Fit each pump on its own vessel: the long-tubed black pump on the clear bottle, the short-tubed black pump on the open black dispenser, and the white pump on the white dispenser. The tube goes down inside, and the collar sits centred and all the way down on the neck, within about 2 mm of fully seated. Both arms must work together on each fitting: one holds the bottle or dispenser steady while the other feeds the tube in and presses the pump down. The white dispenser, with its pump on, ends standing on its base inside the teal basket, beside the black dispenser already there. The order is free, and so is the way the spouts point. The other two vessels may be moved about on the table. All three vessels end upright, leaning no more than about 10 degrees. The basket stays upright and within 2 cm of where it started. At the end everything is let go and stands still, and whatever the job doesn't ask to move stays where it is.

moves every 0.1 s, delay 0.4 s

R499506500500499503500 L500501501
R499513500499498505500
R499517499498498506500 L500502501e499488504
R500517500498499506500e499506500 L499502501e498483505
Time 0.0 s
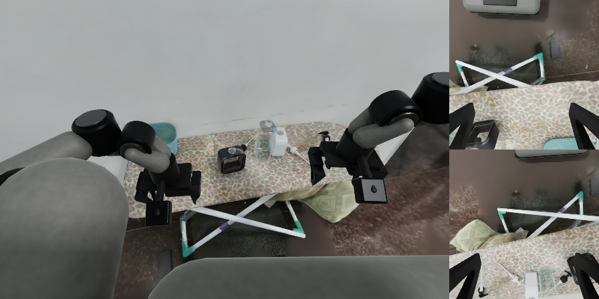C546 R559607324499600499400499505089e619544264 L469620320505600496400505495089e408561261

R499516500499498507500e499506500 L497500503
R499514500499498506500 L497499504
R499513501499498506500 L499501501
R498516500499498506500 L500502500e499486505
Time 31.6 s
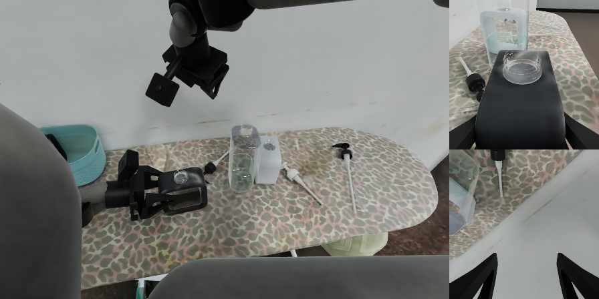C546 R488565356506593536418484554057e564500296 L475606321593524527528500404050e416526263

R487501500499499504500 L498499500
R487501500500499504500 L495499499500497500490
R486502501500499504500 L493499497500496500490
R484502502500499505500 L491500497500495500490
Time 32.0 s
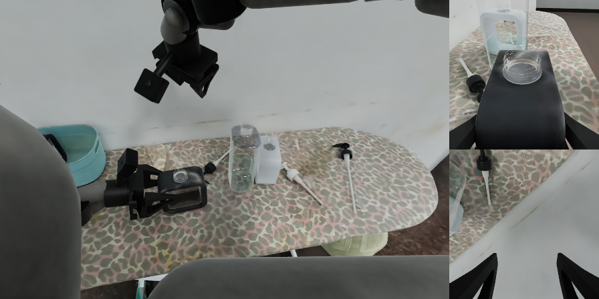C546 R482564356499593536417479552057e563502297 L475605321593524526527500404050e416526262

R484502501499498505500 L490499499501494500490
R484502501499498505500 L491498499501494500490
R484501501499498505500 L491498498500495500490
R484502501500499504500 L491498499501495500490
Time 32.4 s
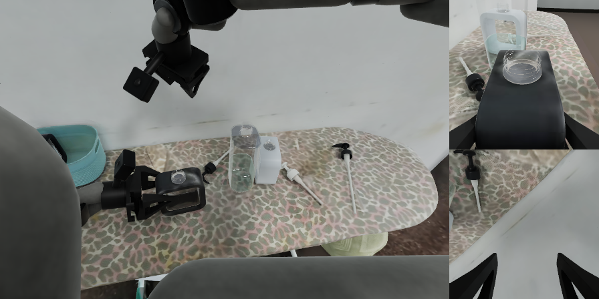C546 R477564356494593536417475551057e561504299 L473605320593525528529500404050e416525260

R488501501500499503500 L492498500501495500490
R488505500500499503500 L491499498501494500490
R488507501500499504500 L489498496501493500490
R487511499500499504500 L487498496500492500490
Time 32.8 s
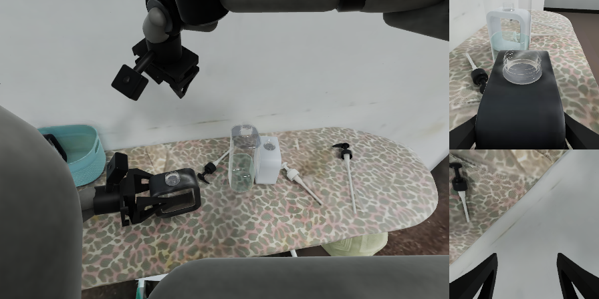C546 R471564357487593535418471549057e559506300 L471604318591525533534500406050e416523258

R488511499500499504500 L486498496500492500490
R488510499499499503500 L486498496501492500490
R489511501499500503500 L486498496501492500490
R490509500500500503500 L489499497501494500490
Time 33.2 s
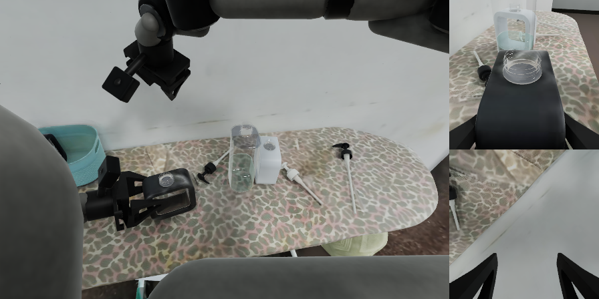C546 R466565356482592535418467547057e557508302 L468603316589525539540500408050e415522255

R497511498 L489499497501494500490
R506514498500502499500 L489499497501493500490
R510516497500502497500 L488501495500492500490
R509514496 L488500496500493500490
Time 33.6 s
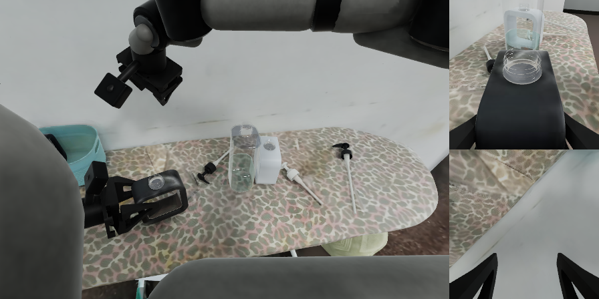C546 R461568356477591534419463545057e555511303 L463603314585525546547500412050e415520252

R509513497500502498500 L488500496500493500490
R510514498500502498500 L487500495500493500490
R509515497500502498500 L487500495501493500490
R507511497 L490501497501494500490
